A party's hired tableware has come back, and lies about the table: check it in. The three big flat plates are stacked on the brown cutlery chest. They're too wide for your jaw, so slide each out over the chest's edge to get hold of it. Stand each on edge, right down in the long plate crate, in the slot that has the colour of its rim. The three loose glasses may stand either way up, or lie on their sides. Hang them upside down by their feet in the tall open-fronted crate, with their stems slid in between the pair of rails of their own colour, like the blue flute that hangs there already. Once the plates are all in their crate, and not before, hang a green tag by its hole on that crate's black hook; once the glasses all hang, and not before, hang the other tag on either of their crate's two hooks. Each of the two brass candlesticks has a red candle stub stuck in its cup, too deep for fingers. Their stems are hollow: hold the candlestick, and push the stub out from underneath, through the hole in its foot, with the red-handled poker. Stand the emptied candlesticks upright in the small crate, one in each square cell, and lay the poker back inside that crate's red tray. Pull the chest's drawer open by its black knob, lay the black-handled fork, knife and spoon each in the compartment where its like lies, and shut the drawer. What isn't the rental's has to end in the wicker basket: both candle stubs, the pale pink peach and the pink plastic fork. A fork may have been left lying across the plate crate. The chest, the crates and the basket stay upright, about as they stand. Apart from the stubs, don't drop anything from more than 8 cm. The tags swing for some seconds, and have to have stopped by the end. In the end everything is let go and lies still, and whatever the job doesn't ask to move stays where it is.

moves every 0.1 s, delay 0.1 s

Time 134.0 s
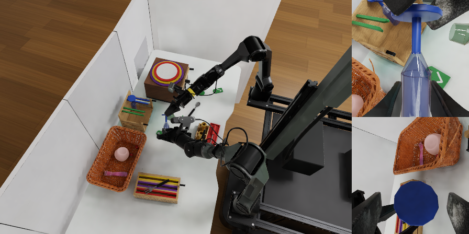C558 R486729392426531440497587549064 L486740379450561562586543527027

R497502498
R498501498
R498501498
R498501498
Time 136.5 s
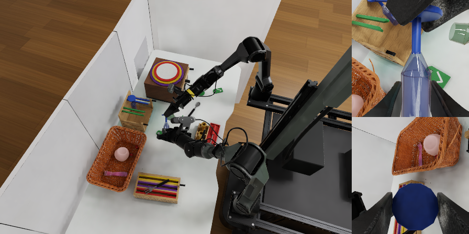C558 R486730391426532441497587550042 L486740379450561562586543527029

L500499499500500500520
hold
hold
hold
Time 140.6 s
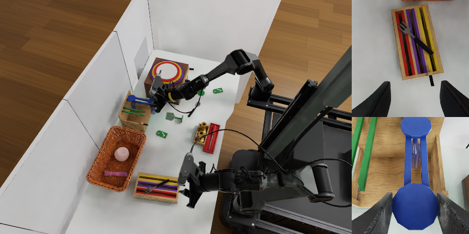C558 R466744421427566516522500598042 L505720309448584515530502595050

L501494495502498498500
L501494496
L500495499
L500496501
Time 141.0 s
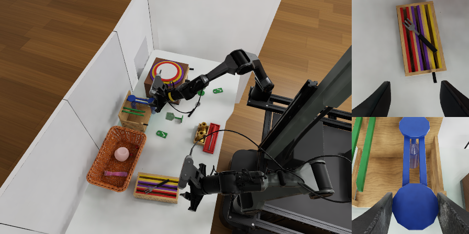C558 R466743421427566517522500597042 L506719306449585514527501596050

L499496502
L499496503
L499496503
L499497503
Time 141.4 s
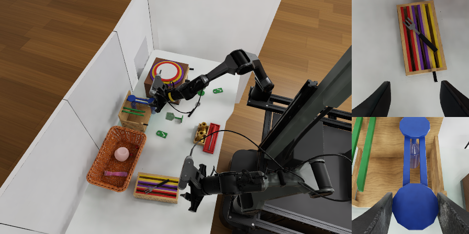C558 R466743421427566517522500597042 L506719306449585514527500596050

L499497502
L499499502
hold
hold
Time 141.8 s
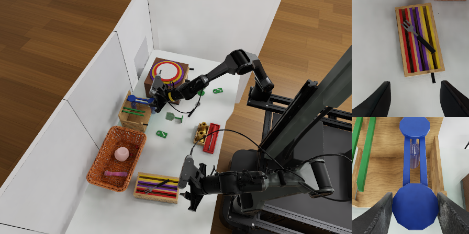C558 R466743421427566517522500597042 L506718307449585515528500596050

hold
R497500502
R494500504
R494500504
R496501503
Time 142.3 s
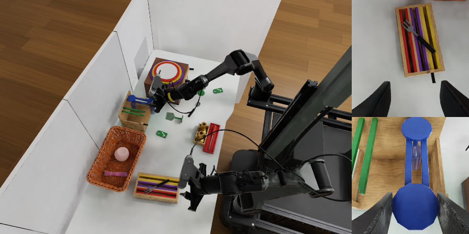C558 R465743420426566517522499598042 L506718307449585515528500596050

R497501504
R497502505
R495501505
R492501506
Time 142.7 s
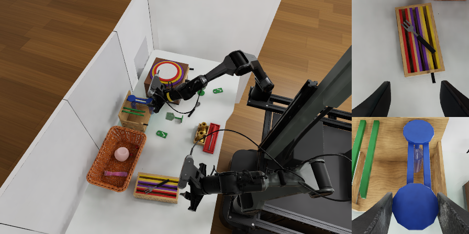C558 R464743420426566516521499598042 L506718307449585515528500596050

R490501507
R488501507
R487501508
R486501507
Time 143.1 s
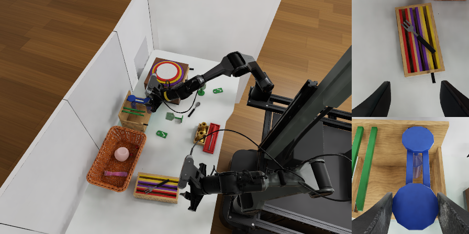C558 R460743422426566517522499598042 L506718307449585515528500596050

R486501506
R488501505
R489502505
R492502505
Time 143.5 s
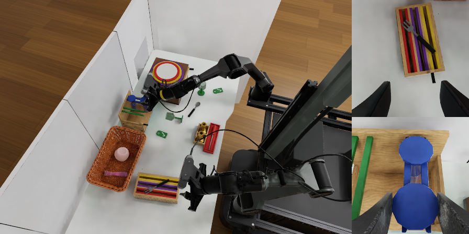C558 R456744423427566517522499598042 L506718307449585515528500596050

R493503504
R493504504
R493505504
R494505504
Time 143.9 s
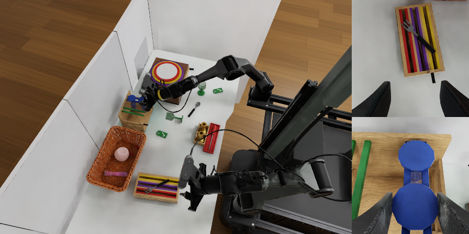C558 R453745424427566517522499598042 L506718307449585515528500596050

R497503503
R498501503
R499499503
R499499503
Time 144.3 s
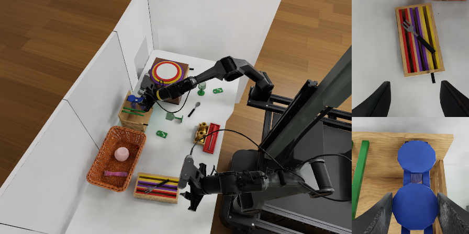C558 R452746424427566517522498598042 L506718307449585515528500596050

R500500503
R500500503
R499500502
hold
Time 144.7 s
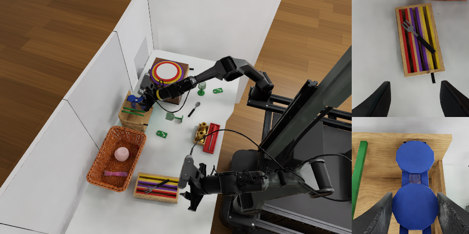C558 R452746424427566517522499597042 L506718307449585515528500596050

hold
hold
hold
R500500500500501501514
R500500500500501501514
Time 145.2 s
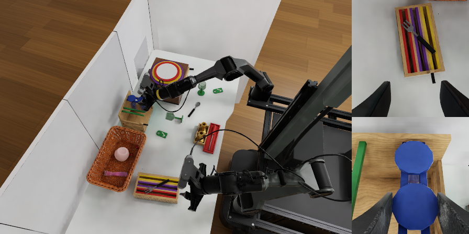C558 R452746425427567517523499597042 L506718307449585515528500596050

R500500499499500501513
hold
hold
hold
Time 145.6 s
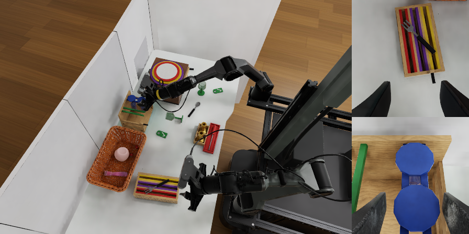C558 R452746424427566517523501597055 L506718307449585515528500596050

hold
hold
hold
R507486497
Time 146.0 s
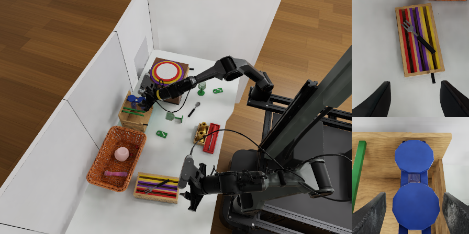C558 R452746424427566517523500597055 L506718307449585515528500596050

R513473494500500499500
R525471490500500497500
R536477487499500494500
R531490488499500494500
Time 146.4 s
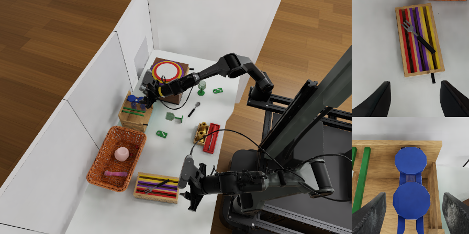C558 R456739424427566517523500597055 L506718307449585515528500596050

R533504488499500493500
R537512489499501492500
R542515489498502491500
R542516489498502492500
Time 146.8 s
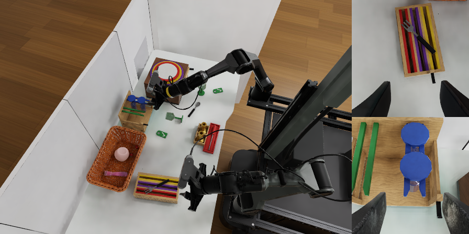C558 R467739421432572516522499598055 L506718307449585515528500596050

R542518488498501492500
R541520488498501492500
R540521489498500493500
R539521488498500493500
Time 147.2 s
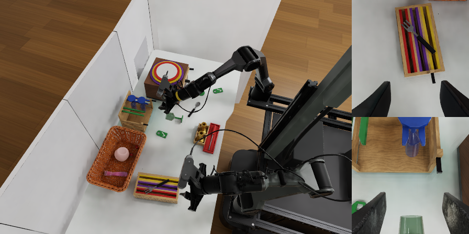C558 R481745418439578516523498597055 L506718307449585515528500596050

R538521488498500494500
R525513491498499496500
R525513491498499496500
R528515490498499496500
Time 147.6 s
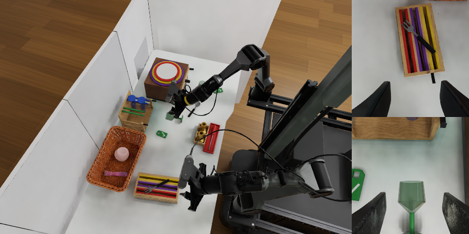C558 R493751415445582514523499597055 L506718307449585515528500596050

R533519490498500495500
R526515491498500496500
R522512492499499497500
R519510493499499498500
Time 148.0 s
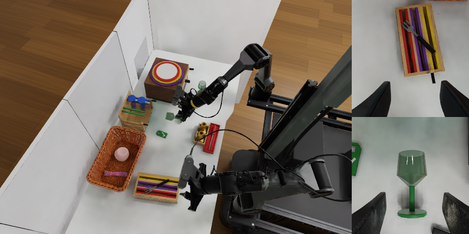C558 R502756413449585513523499597055 L506718307449585515528500596050

R518509494499499498500
R515509495499500498500
R513507495499500498500
R511505496
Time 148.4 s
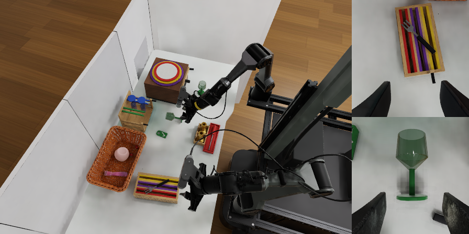C558 R507759412451586512523500597055 L506718307449585515528500596050

R510505496500499498500
R509504497
R509504497
R509505497500499498500
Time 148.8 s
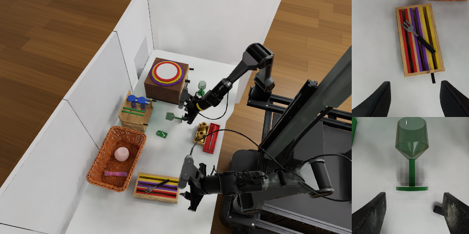C558 R510761411452587511523500597055 L506718307449585515528500596050

R506503497
R504502498
R503501498
R503501498
R503501498
R503501498
R503501498
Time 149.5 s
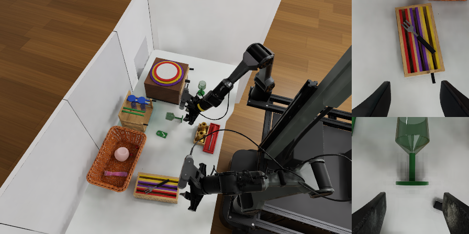C558 R511762411452587511522500598055 L506718307449585515528500596050

R502500499
hold
hold
hold
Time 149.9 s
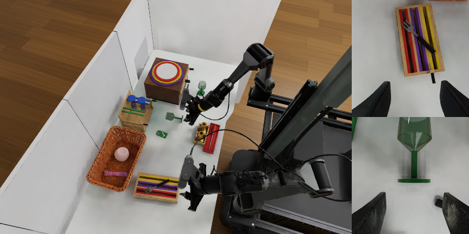C558 R511762410453588511521500598055 L506718307449585515528500596050

hold
R495508502500501500510
R491515504500501500510
R492514504500501500505
R490516504
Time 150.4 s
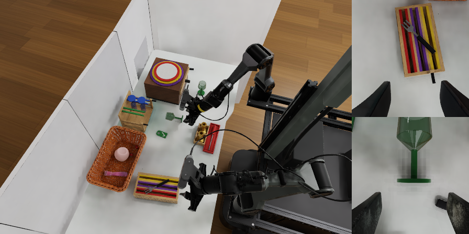C558 R511763410453588511522500598064 L506718307449585515528500596050

R488515503
R488515503
R490511502
R491509502
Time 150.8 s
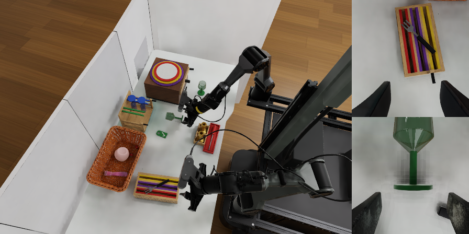C558 R510768411454588511522499598064 L506718307449585515528500596050

R491509502
R490510502
R490510503
R490510503
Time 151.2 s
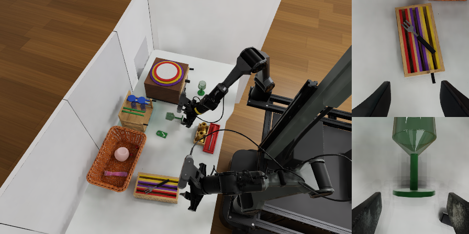C558 R508770411454588511522500598064 L506718307449585515528500596050

R491509503
R493507502
R495504501
R495503501
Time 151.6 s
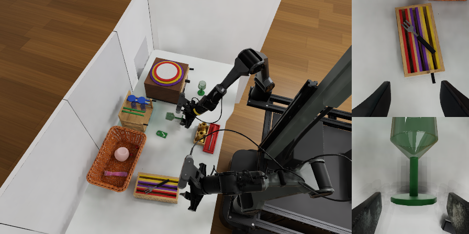C558 R507772412454588511522500598064 L506718307449585515528500596050

R495503501
R495503501
R496502501
R498501502
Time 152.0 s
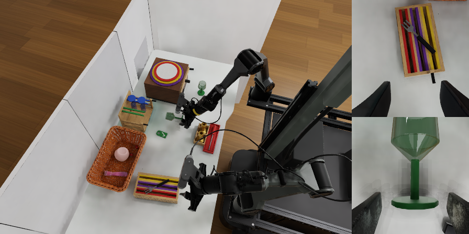C558 R506772412453588511522500598064 L506718307449585515528500596050

hold
hold
hold
hold
R500500500500500500460
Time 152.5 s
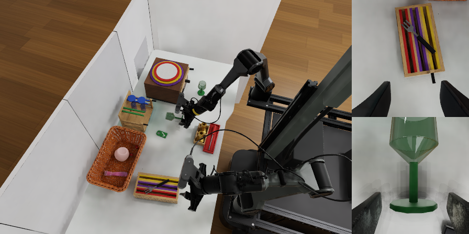C558 R506772412453588511522500598064 L506718307449585515528500596050

R500500500500500500460
R500500500500500500460
R500500500500500500460
R500500500500500500460
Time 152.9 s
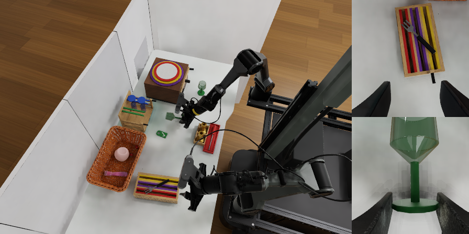C558 R506772412453588511522500598042 L506718307449585515528500596050

R500500500500500500460
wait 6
R500486500501499500490
R500471501
R498466500505494500490
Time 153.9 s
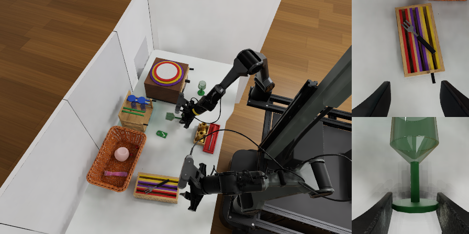C558 R506772412453588511521499598042 L506718307449585515528500596050

R497465501509490500490
R497475501510488499490
R498483500510489499490
R498488499508490499490
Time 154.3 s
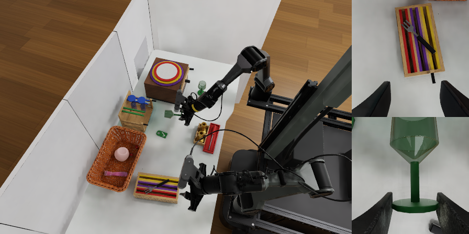C558 R504764413453587513511491599042 L506718307449585515528500596050

R498489499508490499490
R496488499511486498490
R495487499514483498490
R494486499516481497490
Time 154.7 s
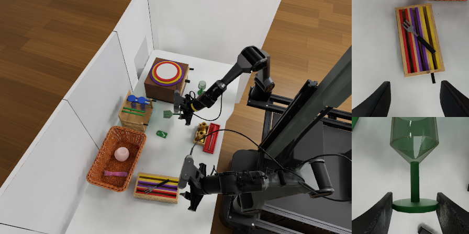C558 R503762413453587516498481598042 L506718307449585515528500596050

R494487499517481497490
R494488500517480497490
R494490501518480496490
R493491501518480496490
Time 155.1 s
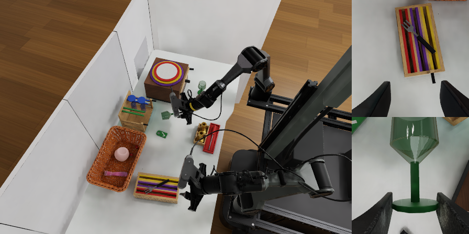C558 R501759413452585520477465591042 L506718307449585515528500596050

R493490501518479496490
R493490500518479497490
R492490500518480497490
R491490499519480497490
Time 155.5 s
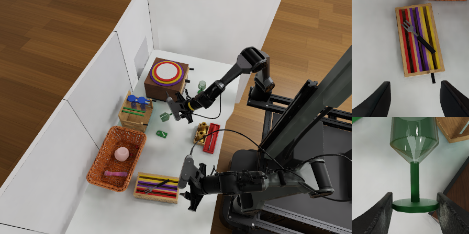C558 R498756414450583524455451575042 L506718307449585515528500596050

R491489499519480497490
R492489499519480497490
R492490499518480497490
R491490499518481497490
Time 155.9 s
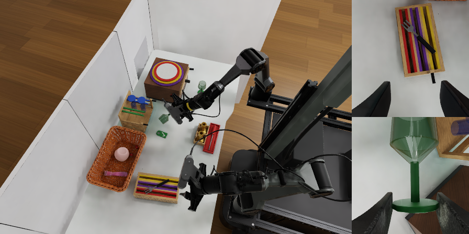C558 R495754414447580528439441553042 L506718307449585515528500596050

R490490499519481497490
R490490498519481497490
R490490498519481497490
R490490498519481497490
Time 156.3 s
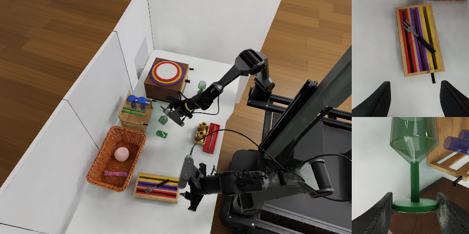C558 R491752414444576531428436527042 L506718307449585515528500596050

R490490498519481497490
R489490497519481497490
R489491497520481498490
R488491496520482498490
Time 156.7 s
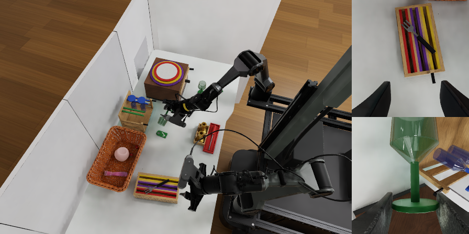C558 R488750414439572533423436498042 L506718307449585515528500596050

R488491496520482498490
R487491496519482498490
R488490497519482498490
R487491496519482498490
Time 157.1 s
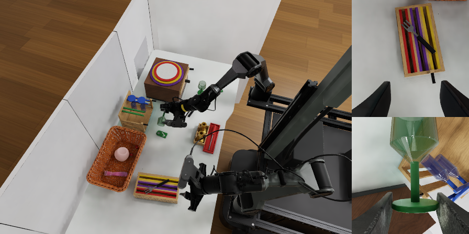C558 R484749414435567534424442469042 L506718307449585515528500596050

R486491495519482498490
R485492494520482499490
R485492495520482499490
R484492495519482499490
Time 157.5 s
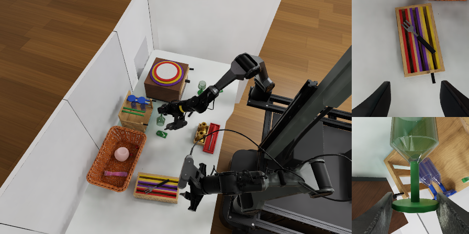C558 R479747413430562535432454443042 L506718307449585515528500596050

R484492494519482499490
R484492495519483499490
R486493496517484500490
R489493496514487500490
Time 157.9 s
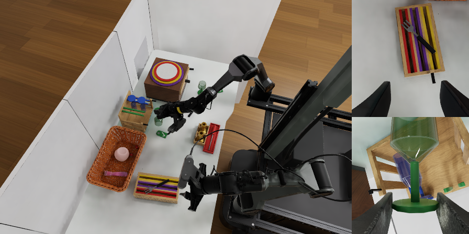C558 R475747411424557532445469423042 L506718307449585515528500596050

R490494496511490500490
R491494496510491500490
R490494496509492501490
R490494497509492501490
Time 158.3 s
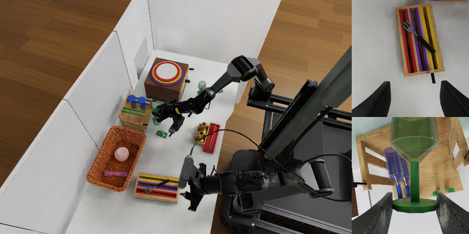C558 R472746409421554529454480413042 L506718307449585515528500596050

R492494498507494501490
R495494499505496501490
R497494499502498501490
R498494499
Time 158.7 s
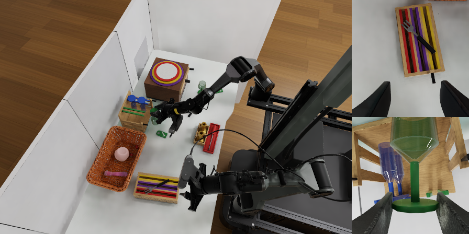C558 R470746409419552527460485410042 L506718307449585515528500596050

R499495500
R499495500
R499495500
R499496500
R500497500
R500497500
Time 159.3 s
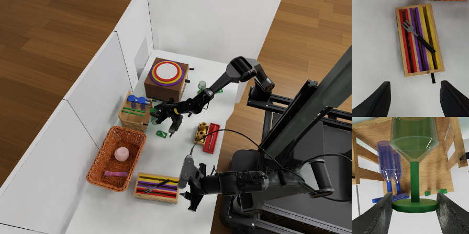C558 R469745409419552527461486409042 L506718307449585515528500596050

R500498500
R500498500
R500498500
R500498500
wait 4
R494497498505496500490
R490497495508493501490
R487498494510491501490
R490503495508493500490
R492508495507494499490
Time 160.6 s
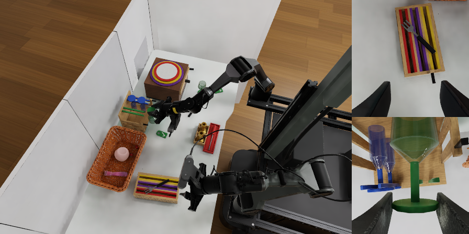C558 R466741407416547525467491406042 L506718307449585515528500596050

R493509495506494498490
R493508495506494498490
R492508495507494499490
R492507495507494499490
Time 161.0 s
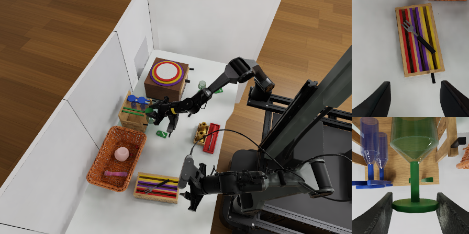C558 R464741406414546523472496404042 L506718307449585515528500596050

R495509497505496499490
R497509498503497498490
R499510499502498498490
R499510499
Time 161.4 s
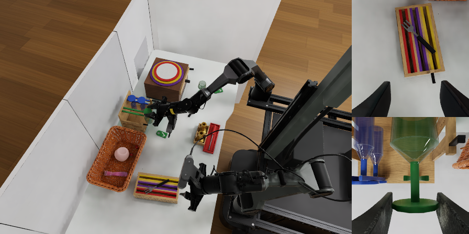C558 R462741405413544521476500403042 L506718307449585515528500596050

R500510500
R500510500
R500509500
R500506500
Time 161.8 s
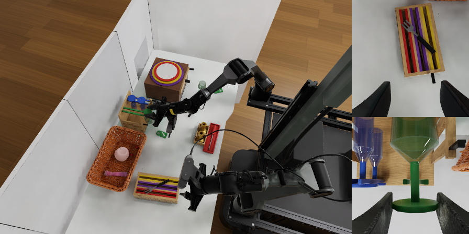C558 R462742405413545521477501403042 L506718307449585515528500596050

R500503500
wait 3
R498499500
R495499501
R494499501
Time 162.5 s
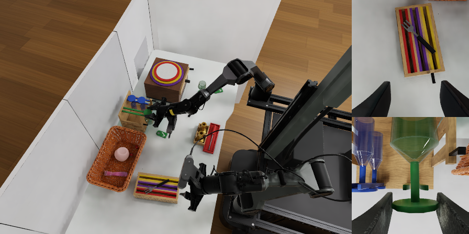C558 R462743405413546521478502403042 L506718307449585515528500596050

R495499501
R497500501
hold
R497501500
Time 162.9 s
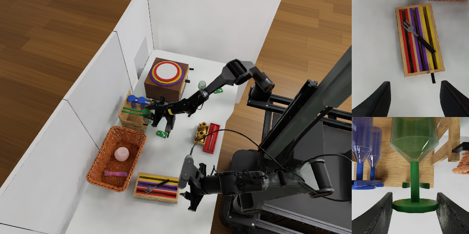C558 R460742405413545521478503402042 L506718307449585515528500596050

R494501501
R491500502
R489500503
R488500503
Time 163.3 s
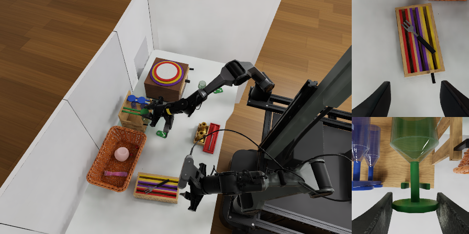C558 R458742406413545521478503402042 L506718307449585515528500596050

R488501503
R486501503
R484501503
R481501504
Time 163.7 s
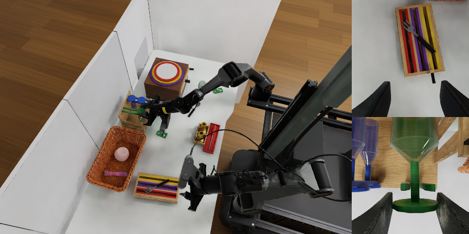C558 R453743407413545521478503403042 L506718307449585515528500596050

R481501504
R486501503
R488501502
R489501502
